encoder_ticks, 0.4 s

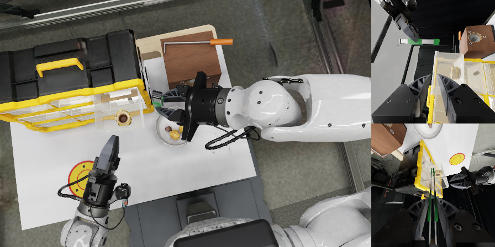R joints 39 -36 -34 -137 -69 -20 10, 335 46 386, 35 74 -58, -90 43 1, 17. L joints 149 -60 -101 -126 71 -18 36, 297 185 283, 85 -48 22, 18 -12 -98, 25. Camera 155 31 1025, 19 -4 -98, -21 -98 0
2495,1643,1659,491,1265,1825,2158,17,3739,1363,903,610,2851,1838,2456,25

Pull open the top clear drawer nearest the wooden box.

2509,1357,1813,527,1608,1982,2513,0,3845,1464,649,641,2678,1690,2390,21
